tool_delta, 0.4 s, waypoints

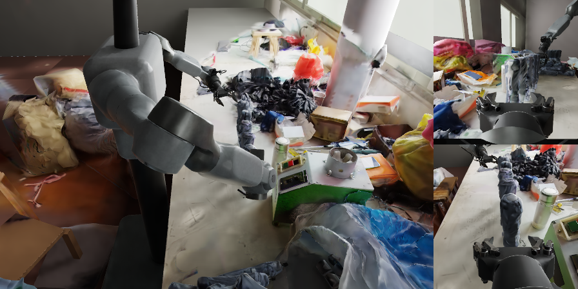R 127 704 793, 3 62 78, 100 0 -4, 84. L 74 686 1301, 45 16 -88, -89 0 -46, 83. Camera 864, 0 59 81, 100 -1 0

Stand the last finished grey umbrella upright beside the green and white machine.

R490502424499500500500 L500500500500500500501
